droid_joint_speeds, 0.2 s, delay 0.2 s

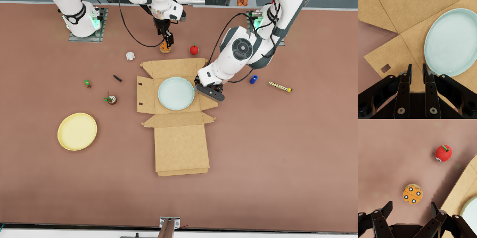R joints 42 11 31 -140 -12 148 -39, 136 -59 88, 0 0 -100, 85 53 0, 89. L joints -25 20 -15 -129 -17 154 -4, 417 131 76, -5 -25 -97, -35 -90 25, 23. Camera 838 29 927, -32 -1 -95, -2 100 0

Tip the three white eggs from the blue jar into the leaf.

[0.00, 0.00, 0.00, 0.00, 0.00, 0.00, 0.00, 0.00, -0.08, -0.15, 0.08, -0.10, 0.53, -0.26, 0.16, 0.58]
